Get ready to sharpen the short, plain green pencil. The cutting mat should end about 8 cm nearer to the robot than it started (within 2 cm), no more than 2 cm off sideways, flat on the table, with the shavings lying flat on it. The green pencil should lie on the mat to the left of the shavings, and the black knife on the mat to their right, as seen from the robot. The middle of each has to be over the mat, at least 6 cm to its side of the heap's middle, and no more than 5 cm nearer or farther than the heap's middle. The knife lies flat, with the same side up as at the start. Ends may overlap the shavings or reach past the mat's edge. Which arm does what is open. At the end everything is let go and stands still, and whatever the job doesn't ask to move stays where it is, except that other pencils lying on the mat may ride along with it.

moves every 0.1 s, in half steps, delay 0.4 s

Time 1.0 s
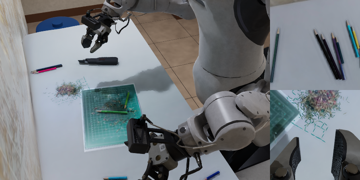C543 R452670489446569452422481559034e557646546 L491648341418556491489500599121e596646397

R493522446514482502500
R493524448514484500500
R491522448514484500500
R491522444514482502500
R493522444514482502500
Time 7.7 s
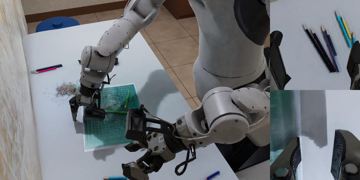C543 R448705433467590472410461479033e508639518 L492652351421561498503506600048e600646397

R547508522 L509522556490520490500e531488475
R543508522 L509522554492520490500e530486467
R541508519 L511524557490522490500
R534508516 L509524556492520490500
R530508513 L509524556492520490500
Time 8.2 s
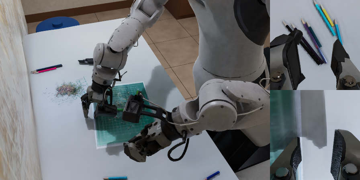C543 R458705437467590472410461479032e513642524 L494657365426567506520514597029e607644394

R522508512 L509522556490520490500e512488466
R517508509 L509522556490520490500e511486457
R509508506 L506514534493514493500
R505500505 L503510529495512495500
R503494505 L503510531495512495500
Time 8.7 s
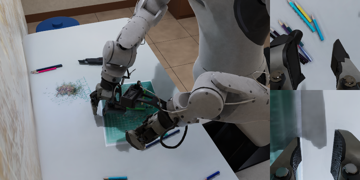C543 R464705440467590472410461479032e516643529 L495663378433573512537519591029e610643390

R502490502 L504512535495512495500e498492475
R498492500 L501506518496508497500e501490472
R496488499 L502504514496508497500
R498482500 L501504516496506497500
R496478499 L503506519496506497500
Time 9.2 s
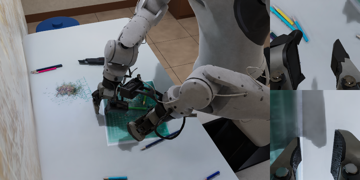C543 R466705441468591473410462478033e517643529 L497667388440578515549521584029e611641384

R494482499 L502504514498506500500e499494482
R494486501 L500504512498504500500e497492479
R496486499 L500504510496504497500
R496484499 L502504513496506497500
R496484499 L500502512
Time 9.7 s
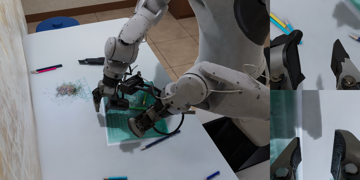C543 R466702441469591473410462478033e516643530 L497668392442580516554522581029e611640381

R494488499 L501502506
R494494501 Le498494486
R494496501 Le498494486
R496496501
R496496499
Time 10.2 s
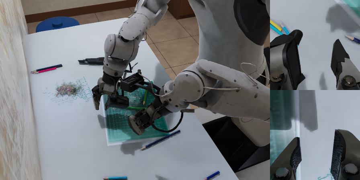C543 R466700441469591473410462478033e516643530 L498669394443581517557523579029e610639379

R496498499
hold
hold
hold
hold
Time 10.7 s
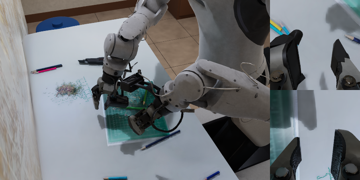C543 R466699441468591473410462479033e516643530 L498669394443581517557523579029e610638377

hold
R489490506500500500487 L503508519497508495500
R479482515502498502487 L506514538493514493500
R461486526501498504491 L508520550491518492500
R454496531503498505500 L507522552492520490500
R449500536503498505500 L507522554492520490500e468498484
R452500532503498505500 L505520554491520492500e467498482
R449500536503498505500 L509522552490520490500
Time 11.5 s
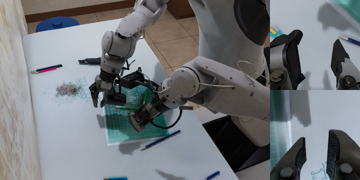C543 R462697443468591472411461477020e514642531 L499671401448583518564524573029e607639377

R451500534503496505500 L509522552490520490500
R449500538505498507500 L507520554492520490500
R451500536505498505500 L507522554492520490500e455498488
R451500534503498505500 L507522554491520492500e450494483
R449498536503498505500e472472522 L508522550489520492500
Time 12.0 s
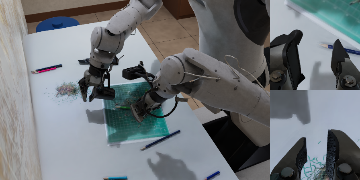C543 R450697450465590473413459473020e510638535 L501677414459589519578524558029e599639376

R451500536503498505500e470470521 L508522550490520490500
R449500538505496507500 L505520556490520490500e444498505
R451502536505496505500 L507520556492520490500e440492498
R453502537505498505500 L505520552489522492500
R451500534503498505500 L505520552489520492500
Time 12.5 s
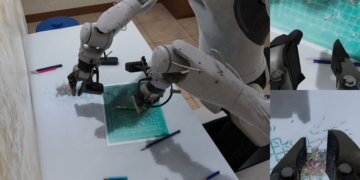C543 R438696458463589475415456470020e505634539 L503682428470594518588521542029e588639376

R453502535503496505500e476472512 L507520552489520492500e422474493
R453504537505498505500e474470512 L506520550489520492500
R451504538505498505500 L504520549489522492500
R453512535503496505500 L505520552489520492500e425474522
R455520535505498505500 L505520552489520492500e428474528
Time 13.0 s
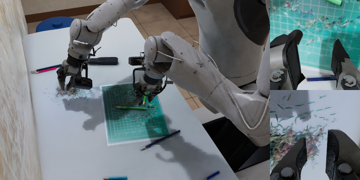C543 R427696465460588475418453467020e501629542 L505687441479597515595516527029e574638377

R462530532506498503500 L503520551489522492500
R465532524504496503500 L505520552489520492500
R481522515 L503512531493510495500e455478523
R495508507 L502512525494510497500e458474519
L500516524492512497500
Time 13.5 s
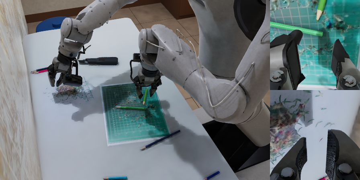C543 R415700474457587477421451463020e497624542 L507693455490599509599509506029e556631382

Re491488503 L505516531495514495500
Re491488503 L501508518496508497500e467474517
L500508514496506497500e462468510
L496508510494508499500
L500508512496506497500
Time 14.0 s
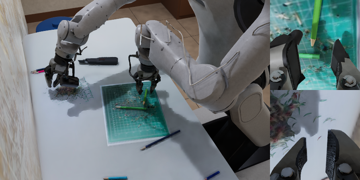C543 R412702476456587477422451462020e496623541 L509697463495600504600505496029e547628389

L502508513498504498500e473474514
L500506512498504500500e467466513
L495506505496506501500
L499506508496506499500
L500506510e477474516
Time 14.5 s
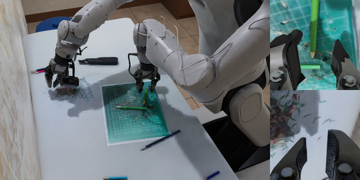C543 R413703476456587477422451461020e495622542 L510699467499600503600501491029e541623394

L501502506e480476511
Re494492501 L494500497
Re494492501
hold
hold
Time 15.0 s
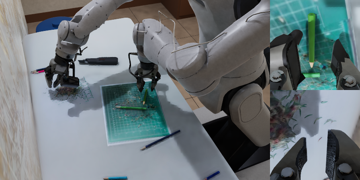C543 R412703476456587477422451461020e494622542 L510701469500600501599500487029e536618396

hold
hold
hold
hold
hold
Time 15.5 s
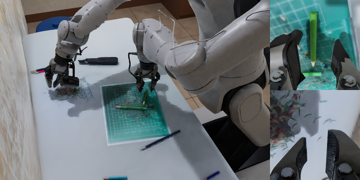C543 R412702476456587478422451461020e494621542 L510701469499600500599501487029e535617397

L498506498500502498500
L496510497
L496514497
L500514498500502500500e487482504
L502514498e485480506
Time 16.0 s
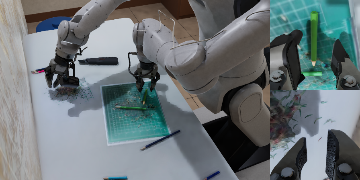C543 R412703476456587477422451461020e494621542 L509701469500600500599500486029e535616397

L495512495498504502500
L498510498
L500506500
L502506502
L502508502
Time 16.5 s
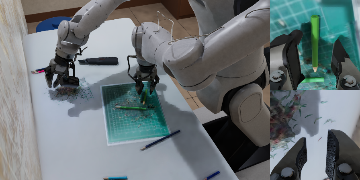C543 R412703476456587477422451461020e494621542 L509704468500600500599500485029e534615398

L504508503e493492503
L502508500e493490503
L498504500
L500500500
L500500500
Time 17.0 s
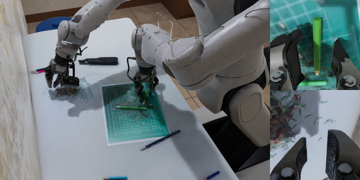C543 R412703476456587477422451461020e494621542 L509706469500600500599500484029e533614398

hold
hold
L500502500500500500486
L500502500500500500486
L502502500500500500476
L502502500500500500484
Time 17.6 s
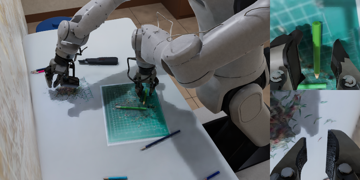C543 R412703476456587477422451461020e494621542 L509706469499600500599500484028e533614399

L500500500500500500494
hold
hold
hold
hold
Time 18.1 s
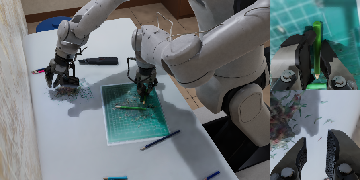C543 R412703476456587477422451461020e494621542 L509707469499600500599501484005e532613399

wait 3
R501504492500490500500 L500482500
R503508484500478500500 L500464500
R500518490500484500500 L500450486
R494524497 L505448470
R502520500 L510466455
R510510502 L513486447e497466447
R530506513 L514496440e499466447
R546506526 L513498435498502500496
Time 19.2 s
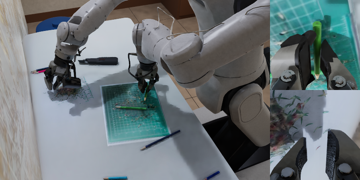C543 R412705474458587473426450454020e493620542 L510700467500600500599500484005e532611395

R553506533 L517500438
R554506538 L516500440
R555506536 L516510444
R555506536 L515518446
R555506536 L513532462500502500496
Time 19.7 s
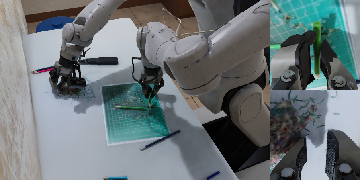C543 R418706476458587473427450454020e495620546 L514696454500600500599500484005e532605383

R555506536 L508544479
R555506536 L506542491
R555506536 L503532494
R555506536 L502516500500500500520
R557504536 L502506500500500500520
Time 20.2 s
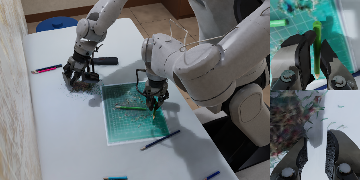C543 R431706485458586473427450454019e502618559 L517702443499600501598501483005e537604373

R557506536 L502502500500500500516
R557506536
R557506534 L500480500
R557506534 L500460500
R533498520 L498444487500500500540
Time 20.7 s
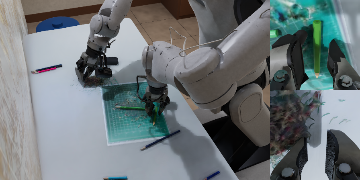C543 R443706493458586472427449455019e508614568 L517706442500600500599500483023e537606373

R509488508 L500442474500500502540
R489474492 L503454460500500502540
R476464486 L506468454500500500535
R480474488 L507476450500500500523
R491488494e504506499 L507476450500500502511
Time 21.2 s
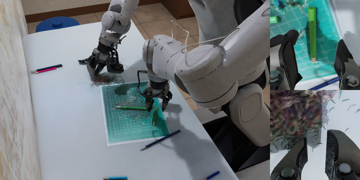C543 R453706499459587473426451454019e511609574 L518697440500600500598500483055e538602370

Re506508501 L509478449
R503500496 L509478449
R503502496 L509478449
L507478448
L509478449
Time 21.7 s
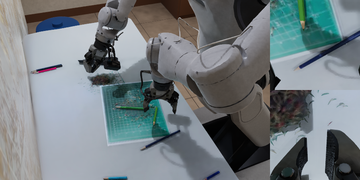C543 R449701497458587473426450454019e511608574 L521691428500600500598500482090e544595359

L508478451
L505486470
L502488474
L505486470
L504486466e534492477
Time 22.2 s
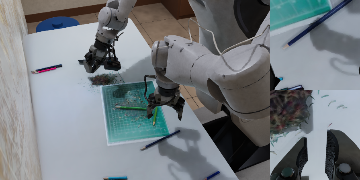C543 R450701497459587473426451454019e511609574 L523686416500600500598500482090e551590350

L501492480e523500486
L502492486
L504492487
L500492486
L498494487
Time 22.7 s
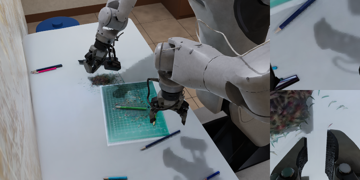C543 R450701497459587473426451454019e511609574 L524683410500600500598500482090e558587345

L500494488
L502494488
L502494488
L500494490
L499496494
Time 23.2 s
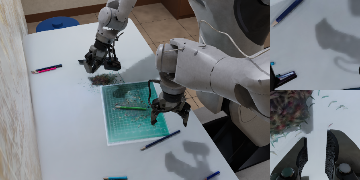C543 R450701497459587473426451454019e511609574 L525682407500600500598500482090e561586344

L499498496
hold
hold
R495504483500508500500 L505496483
R488510465500518500500 L512494468
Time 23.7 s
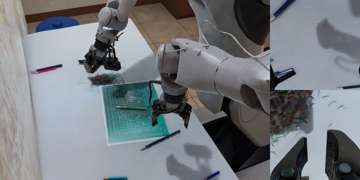C543 R450701497459587473426451454019e511610573 L525681405500600500598500483090e563585342

R486512451498520500500 L515492458
R484508449498520502500 L518492456
R488514465498512502500 L516492454
R493522481 L518492452
R500516498 L518492452
R510510502 L518492454
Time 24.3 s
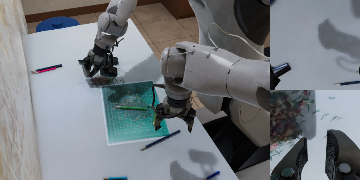C543 R447704491455587480421451464019e510616568 L528680398500600500598500482090e571583339

R531504511 L516492454
R549504521 L516492452
R558504526 L518492454
R558504526 L518492456e545480498
R558504526 L511494473e522480500
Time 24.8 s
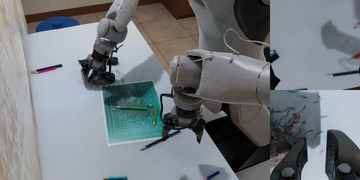C543 R447706488454586479421450466019e509619565 L532678387500600500598500482090e582580336

R560504527 L502496488
R560504527
R558504526
R558506526e523486522
R558504526e523484522
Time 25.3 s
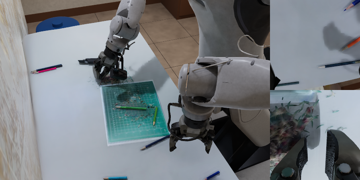C543 R459706494454586479421449466019e514615572 L536677378500600500598500482090e592576335

R560504527 Le490484500
R560504527 Le488482500
R560504527
R560504527
R560504527
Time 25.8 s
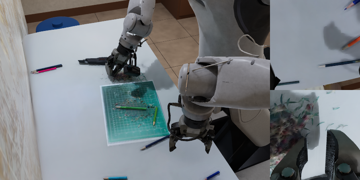C543 R474706500454586479421449466019e518610577 L536677378500600500599500483090e592576335

R560504527
R558504526 Le486480502
R553504523 Le484478501
R541504519
R521496510
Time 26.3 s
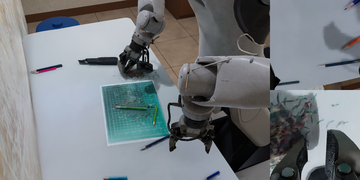C543 R487706505453586479421449466019e521606581 L536677378500600500598500482090e591574335

R506488503
R498488500
R490488498 Le486480502
R488486498 Le483478503
R489486496
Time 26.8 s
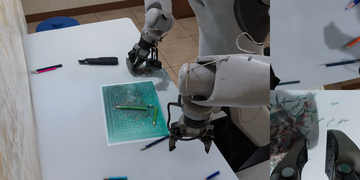C543 R494706508455587480420451466019e522603583 L536677378500600500598500482090e589571335

R490488496
R490488496
R490488496
R490488496 Le483478503
R492492499 Le485480504
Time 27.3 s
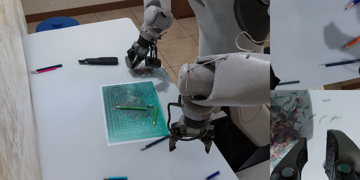C543 R493703508455587480420451466019e522601583 L536677378500600500598500482090e587569336

R494496499
hold
hold
hold
hold
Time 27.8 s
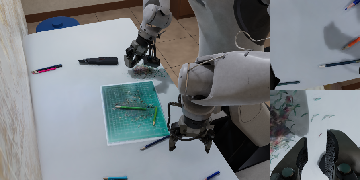C543 R491701507455587480420450466019e521600583 L536676378500600500598500482090e586567336

hold
hold
hold
R501506494
R500514488
